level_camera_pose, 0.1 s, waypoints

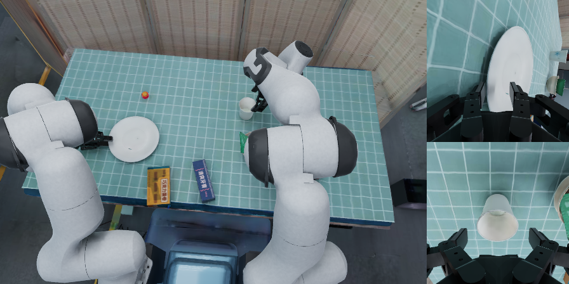R 170 1039 642, -34 94 2, -8 -1 -100, 85. L -418 1126 500, 79 57 21, 56 -82 14, 35. Camera 1160, 1 91 40, 100 -1 0
R543760410466594502492499400085 L396781375579557521556418514035

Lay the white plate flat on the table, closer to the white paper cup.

R542760410466594502492499400085 L398781374579557520555418515036
